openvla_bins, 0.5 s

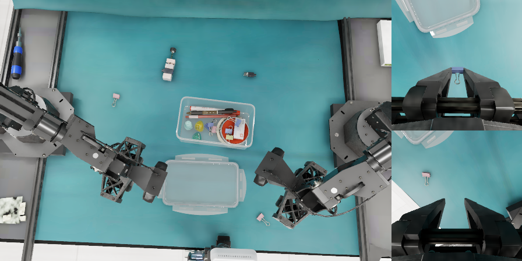R 229 157 834, -5 19 98, 57 -80 19, 31. L -165 115 887, 12 28 95, -37 90 -22, 17. Camera 969, 0 -24 -97

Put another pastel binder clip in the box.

155 156 120 121 140 141 144 166 109 127 125 134 118 0
